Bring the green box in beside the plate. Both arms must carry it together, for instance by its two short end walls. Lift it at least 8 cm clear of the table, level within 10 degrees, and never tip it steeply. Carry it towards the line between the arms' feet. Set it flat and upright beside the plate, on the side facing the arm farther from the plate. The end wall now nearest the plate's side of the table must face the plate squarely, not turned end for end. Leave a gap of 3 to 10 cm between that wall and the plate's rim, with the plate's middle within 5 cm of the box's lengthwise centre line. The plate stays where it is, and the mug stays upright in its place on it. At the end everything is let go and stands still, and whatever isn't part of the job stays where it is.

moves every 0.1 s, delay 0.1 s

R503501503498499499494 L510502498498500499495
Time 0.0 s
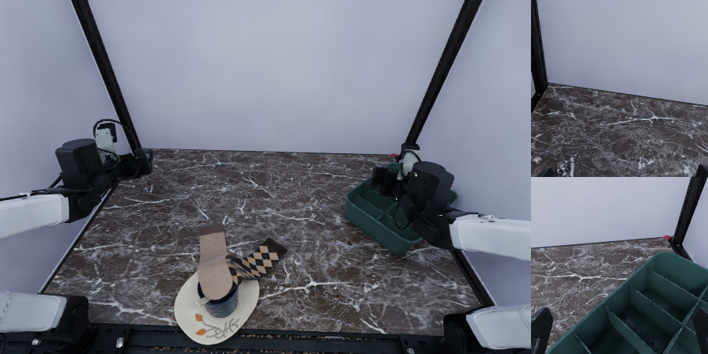C541 R590612386514517598599503485095 L411606396509522597597478496095

R506502505496497498494 L520503495497501498495
R509503509493495496490 L533505492494501497492
R511502513492493495494 L542505489493501496495
R506497513494492496500 L535502490494500496500
R504497514493490495494 L533497491495498496495
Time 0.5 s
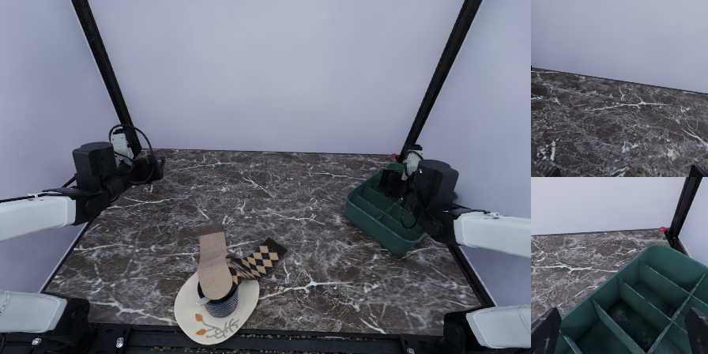C541 R595615387514525596599499486084 L424612392514531594597476494086

R503499513492489495494 L532492493496497495495
R506499515491489494500 L539489493496498495500
R503497512494491496500 L528489497498498495500
R501498511494490496494 L527494497497497496495
R502499511493490495494 L529498496495496496495
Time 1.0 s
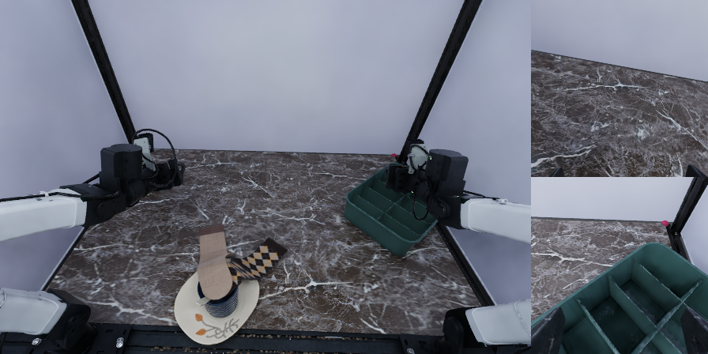C541 R599616391507534594600494495076 L436613388515537592596472495079

R506498514492490495500 L540497494494498495500
R506495512495492496500 L532493496497499495500
R504497511494491496494 L528494496496497495494
R504499511493490495494 L529495495496497495494
R507498514492490494500 L541495493494498495500
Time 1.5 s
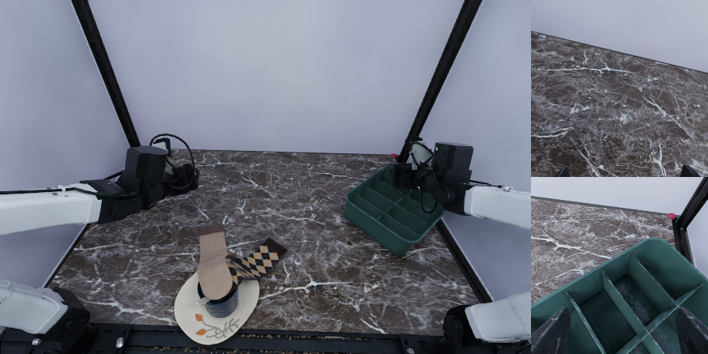C541 R603618394501544590599489504068 L449616385517544588595469497071

R506496511495492496500 L532495495496499496500
R504498510494491496494 L530496495496497496495
R505499510494490496494 L530497495495497496495
R508498514492490495500 L541497492494498495500
R506497511495492496500 L533496494496499495500
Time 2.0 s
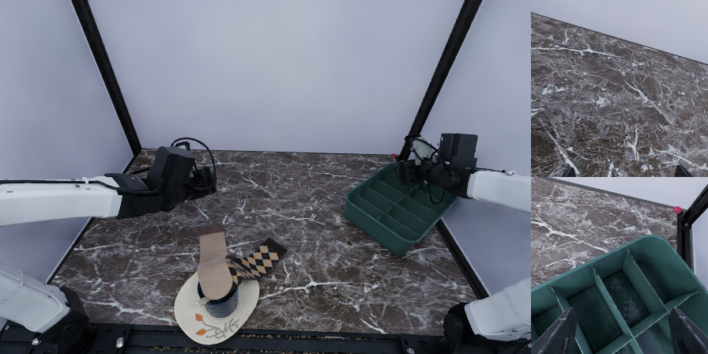C541 R608619398497553585598485512062 L464617381520550584594466498066

R505498509494491496500 L531497494495498495500
R505499509493490496500 L531498494495497496500
R509499512492490495500 L542497492494498495500
R506497510494492496500 L533497493496499496500
R505500508494491496500 L531498492495499496500
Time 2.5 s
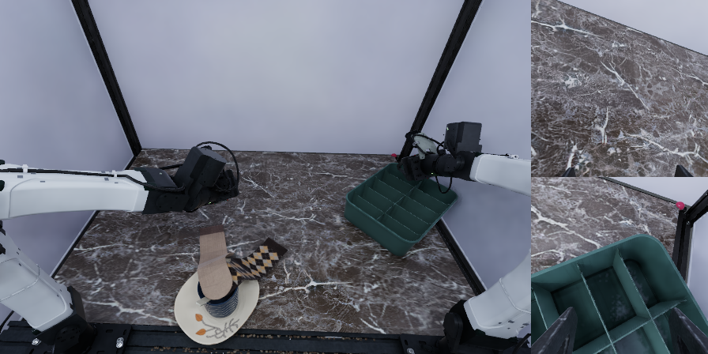C541 R613620402494561579596482521062 L478620377524556580592461500066

R505500508493491496500 L531499493495498496500
R509500512492490495500 L542497492494499495500
R507498509494492497500 L534497492495499497500
R506500507493491497500 L532499491495499497500
R506501506492491497500 L532500491494499497500
